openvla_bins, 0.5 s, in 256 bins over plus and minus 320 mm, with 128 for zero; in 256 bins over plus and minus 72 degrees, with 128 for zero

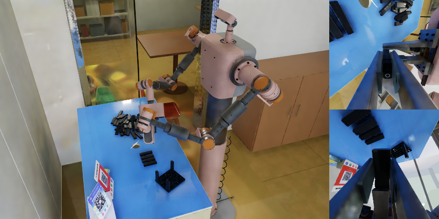R -65 124 1554, 10 98 -18, 99 -11 -9, 18. L -71 125 1512, 10 16 98, -10 -98 17, 10. Camera 1141, 0 -83 -56

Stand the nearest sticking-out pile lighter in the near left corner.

128 129 129 128 129 128 195 128 128 128 128 128 128 0
